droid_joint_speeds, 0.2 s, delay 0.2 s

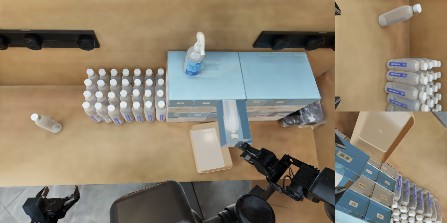R joints 117 -13 -93 -153 16 -34 10, 164 -360 343, 64 24 -73, 63 38 67, 55. L joints 57 12 43 -160 26 50 -27, 254 327 213, 78 -22 -58, -27 -96 -1, 107. Camera 158 -38 1029, 31 -14 -94, -30 -95 4

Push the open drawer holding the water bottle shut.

[-0.27, -0.16, 0.98, 0.26, 0.08, 0.09, -0.23, 0.48, 0.00, 0.00, 0.00, 0.00, 0.00, 0.00, 0.00, 0.00]
